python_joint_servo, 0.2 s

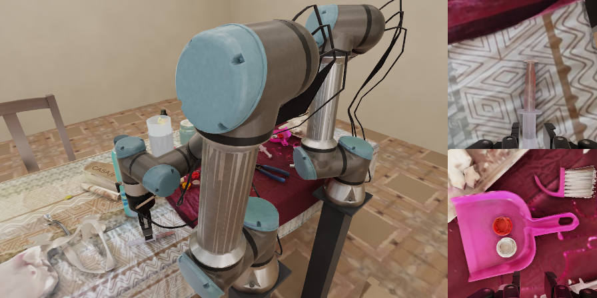R joints 60 -83 120 -127 -90 -77, 470 -369 94, 0 0 -100, -74 68 0, 30. L joints 96 -98 146 -138 -90 -64, 288 415 36, -1 0 -100, -94 34 1, 30. Camera -324 626 688, 66 -56 -50, -65 -76 0
right.servo_j([1.044, -1.451, 2.089, -2.211, -1.573, -1.351])
right.gripper.move(0.030)
left.servo_j([1.678, -1.707, 2.542, -2.403, -1.569, -1.116])
left.gripper.move(0.030)

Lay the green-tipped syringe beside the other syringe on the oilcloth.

left.servo_j([1.821, -1.907, 2.471, -2.133, -1.569, -1.111])
